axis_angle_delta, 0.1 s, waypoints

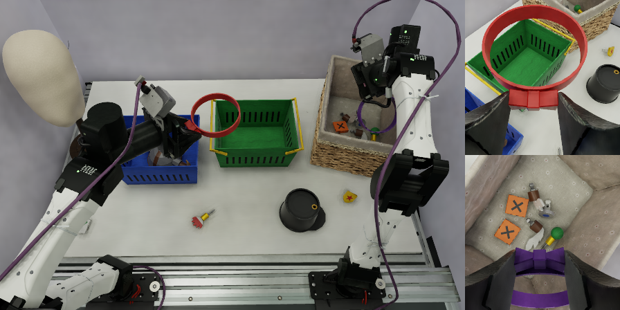R 481 -394 259, 65 2 -76, 35 -90 27, 46. L 278 95 358, 60 -79 -15, -80 -61 1, 46. Camera -162 3 941, 53 0 -85, -1 -100 0

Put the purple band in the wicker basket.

right position: 2.9 -0.7 -4.4; rotation: 0.04 -0.94 0.33 3.9; gripper: 0.0
left position: -1.2 -3.7 -3.3; rotation: 0.09 0.08 -0.99 8.0; gripper: 0.0
